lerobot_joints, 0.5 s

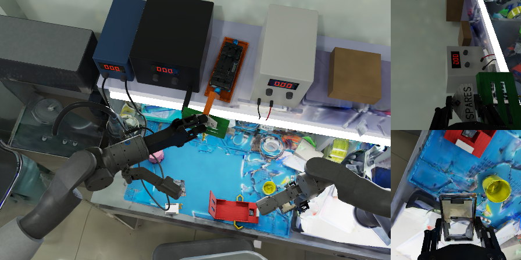R joints 91 68 -122 -120 0 34 59, 278 -274 127, -2 -4 -100, 95 32 -3, 52. L joints -53 62 57 -119 6 -17 -16, 419 3 456, 35 -93 -10, -14 5 -99, 36. Camera 127 42 1163, 37 -3 -93, -8 -100 0
{"right_j1.pos": 90.8, "right_j2.pos": 68.1, "right_j3.pos": -122.3, "right_j4.pos": -120.2, "right_j5.pos": 0.2, "right_j6.pos": 34.4, "right_j7.pos": 59.5, "right_grip.pos": 72, "left_j1.pos": -52.8, "left_j2.pos": 62.0, "left_j3.pos": 56.8, "left_j4.pos": -118.9, "left_j5.pos": 5.6, "left_j6.pos": -16.7, "left_j7.pos": -16.2, "left_grip.pos": 50}

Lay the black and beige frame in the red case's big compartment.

{"right_j1.pos": 94.6, "right_j2.pos": 62.4, "right_j3.pos": -127.1, "right_j4.pos": -126.0, "right_j5.pos": -17.3, "right_j6.pos": 14.6, "right_j7.pos": 60.2, "right_grip.pos": 53, "left_j1.pos": -52.8, "left_j2.pos": 62.0, "left_j3.pos": 56.8, "left_j4.pos": -118.8, "left_j5.pos": 5.6, "left_j6.pos": -16.7, "left_j7.pos": -16.2, "left_grip.pos": 36}
